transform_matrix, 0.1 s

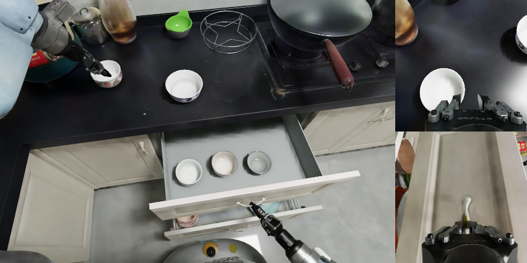R 256 -167 -196, 85 50 -15, 17 0 99, 11. L 687 274 106, 31 -27 -91, -77 -63 -8, 32. Camera 139 51 625, 48 -7 -87, -14 -99 0
right matrix: -0.491 0.170 0.854 0.256 0.867 -0.001 0.498 -0.167 0.085 0.985 -0.147 -0.196; gripper: 0.011
left matrix: 0.554 -0.772 0.312 0.687 -0.726 -0.631 -0.273 0.274 0.407 -0.076 -0.910 0.106; gripper: 0.032

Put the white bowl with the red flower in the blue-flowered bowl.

right matrix: -0.490 0.170 0.855 0.256 0.867 -0.001 0.498 -0.167 0.085 0.985 -0.147 -0.196; gripper: 0.000
left matrix: 0.567 -0.758 0.324 0.695 -0.717 -0.647 -0.260 0.282 0.407 -0.084 -0.910 0.107
